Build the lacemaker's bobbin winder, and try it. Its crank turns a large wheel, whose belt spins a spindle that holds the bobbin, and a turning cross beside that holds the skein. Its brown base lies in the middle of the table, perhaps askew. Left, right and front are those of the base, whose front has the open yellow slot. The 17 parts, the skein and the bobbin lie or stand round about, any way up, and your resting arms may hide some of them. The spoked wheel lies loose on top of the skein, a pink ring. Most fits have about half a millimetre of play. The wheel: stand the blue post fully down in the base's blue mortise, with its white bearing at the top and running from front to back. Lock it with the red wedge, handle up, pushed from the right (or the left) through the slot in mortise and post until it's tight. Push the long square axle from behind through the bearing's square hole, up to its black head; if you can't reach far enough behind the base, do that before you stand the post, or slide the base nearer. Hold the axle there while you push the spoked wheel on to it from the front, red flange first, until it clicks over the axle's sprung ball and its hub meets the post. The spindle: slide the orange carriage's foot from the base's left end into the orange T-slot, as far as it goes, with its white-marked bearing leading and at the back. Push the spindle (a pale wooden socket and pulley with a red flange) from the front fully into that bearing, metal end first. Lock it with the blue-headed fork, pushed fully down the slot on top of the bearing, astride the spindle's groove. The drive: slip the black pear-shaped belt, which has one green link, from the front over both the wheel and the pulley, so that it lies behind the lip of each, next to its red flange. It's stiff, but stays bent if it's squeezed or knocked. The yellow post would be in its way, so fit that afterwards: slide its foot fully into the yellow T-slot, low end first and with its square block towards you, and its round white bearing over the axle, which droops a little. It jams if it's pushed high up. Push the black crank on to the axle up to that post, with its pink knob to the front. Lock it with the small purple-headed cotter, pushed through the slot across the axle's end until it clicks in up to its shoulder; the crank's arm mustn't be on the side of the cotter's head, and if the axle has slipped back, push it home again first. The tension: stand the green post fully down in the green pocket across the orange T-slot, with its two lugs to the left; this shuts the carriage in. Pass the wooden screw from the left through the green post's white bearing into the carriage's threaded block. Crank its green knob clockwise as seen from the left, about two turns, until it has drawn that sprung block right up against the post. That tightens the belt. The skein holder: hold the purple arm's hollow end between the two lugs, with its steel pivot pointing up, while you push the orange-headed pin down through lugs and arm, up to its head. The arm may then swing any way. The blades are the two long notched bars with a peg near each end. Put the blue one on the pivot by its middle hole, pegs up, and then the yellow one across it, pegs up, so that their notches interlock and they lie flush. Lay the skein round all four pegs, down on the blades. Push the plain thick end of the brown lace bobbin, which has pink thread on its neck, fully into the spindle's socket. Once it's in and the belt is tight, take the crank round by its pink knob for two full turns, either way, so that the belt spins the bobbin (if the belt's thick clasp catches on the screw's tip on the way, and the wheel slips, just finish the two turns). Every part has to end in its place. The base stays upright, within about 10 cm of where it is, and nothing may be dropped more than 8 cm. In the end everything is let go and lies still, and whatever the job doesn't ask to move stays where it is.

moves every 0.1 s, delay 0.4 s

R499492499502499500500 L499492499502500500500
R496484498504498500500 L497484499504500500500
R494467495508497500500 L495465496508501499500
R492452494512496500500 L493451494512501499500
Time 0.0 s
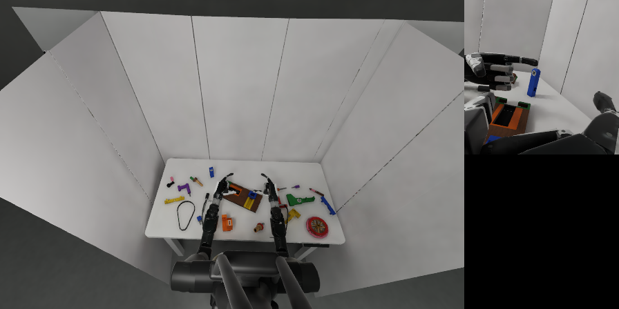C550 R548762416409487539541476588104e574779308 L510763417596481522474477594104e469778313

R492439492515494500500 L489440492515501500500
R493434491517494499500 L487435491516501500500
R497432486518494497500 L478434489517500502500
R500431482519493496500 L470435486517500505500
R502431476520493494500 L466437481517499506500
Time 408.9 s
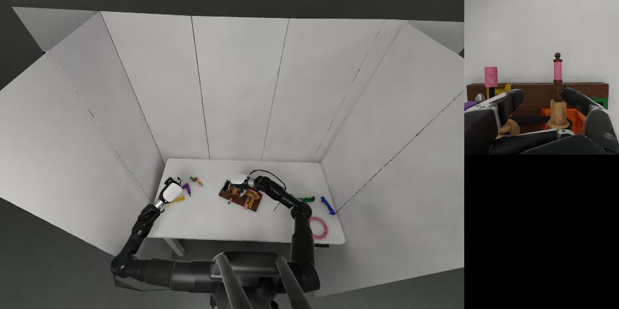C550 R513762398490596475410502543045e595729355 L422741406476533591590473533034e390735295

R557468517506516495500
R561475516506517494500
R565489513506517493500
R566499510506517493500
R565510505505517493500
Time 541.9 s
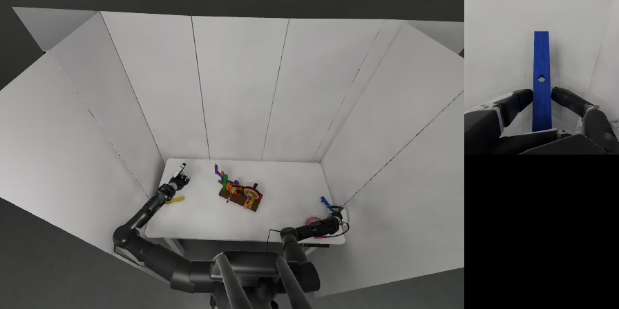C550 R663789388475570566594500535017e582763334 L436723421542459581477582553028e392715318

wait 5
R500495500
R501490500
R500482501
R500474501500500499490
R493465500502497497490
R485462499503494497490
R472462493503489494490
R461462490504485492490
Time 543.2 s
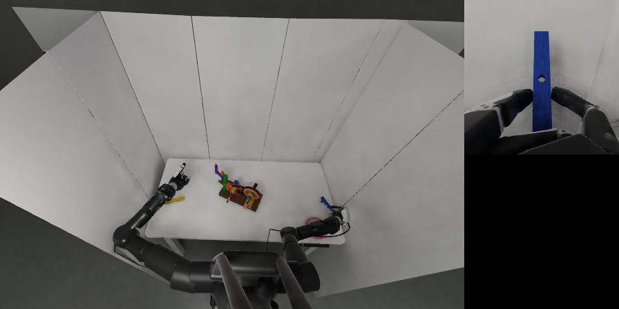C550 R662787387473571565593502536017e582763334 L436723421542459581477582553028e392715318

R453466488504482491490
R451469486504482491490
R453472488504482491490e505526464
R455474490504483491490e526535441
R454483487500482490490
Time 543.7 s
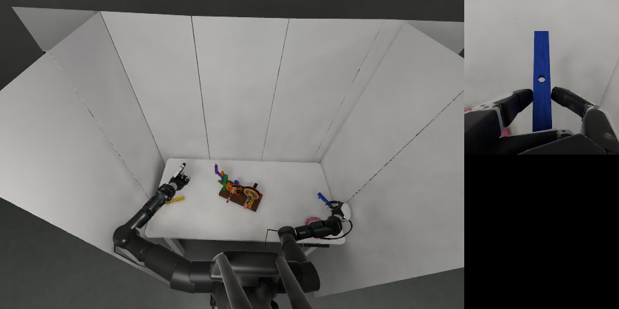C550 R650769385467569564585492552017e580764333 L436723421542459581477582553028e392715318

R454486485500481488490
R449484488501479488490
R446482491502479489490
R444481493503478488490
R443480495504477489490
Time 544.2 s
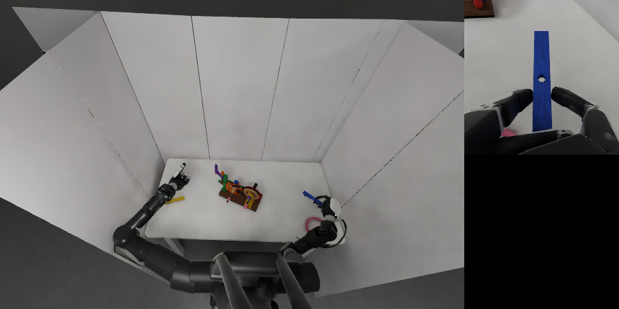C550 R625754382456568558562476575017e585774316 L436723421542459581477582553028e392715318

R442480498505477489490
R441480500506477489490
R438480502506476489490
R438480503506475489490
R437482505506475490490
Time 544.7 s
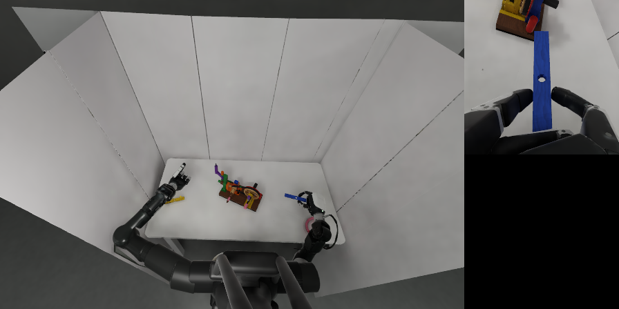C550 R598745380449574544524464590017e595775306 L436723421542459581477582553028e392715318

R437483508507475490490
R436485509507475491490e506480533
R435485510506475491490e509475534
R438491512506476489490
R438491514507476489490
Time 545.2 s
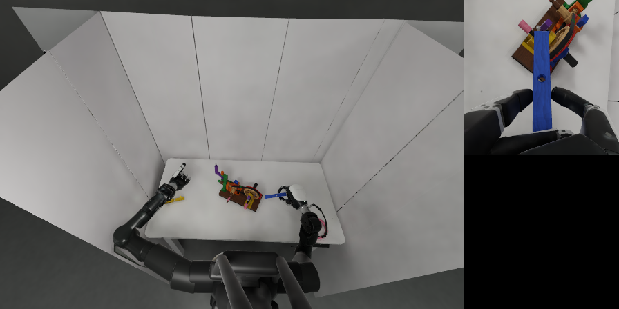C550 R569737382448580529480456587017e598771315 L436723421542459581477582553029e392715318

R441494515506477490490e496470538
R444496515505479492490e498467536
R463500513504486492490
R477500511502491495490
R488498505501496498490
